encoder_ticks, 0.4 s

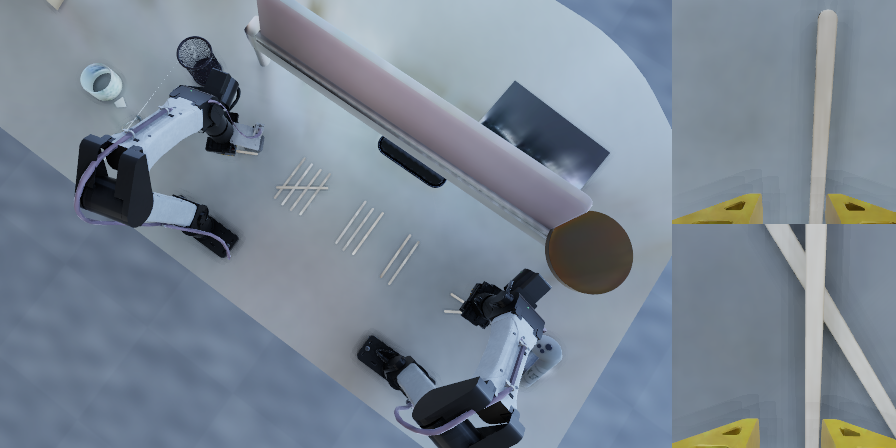R joints -13 91 51 -49 0 76, 249 -367 34, 1 0 -100, -100 -1 -1, 21. L joints 15 86 46 -49 0 78, 225 374 36, 2 1 -100, -89 -46 -2, 22. Camera 124 -43 964, 9 7 -99, 58 -81 -1
1896,3087,2626,1491,2051,2914,21,2222,3024,2570,1493,2049,2931,22

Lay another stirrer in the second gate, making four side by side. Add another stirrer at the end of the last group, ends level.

1908,3105,2583,1534,2052,2917,22,2222,3056,2532,1535,2053,2931,22
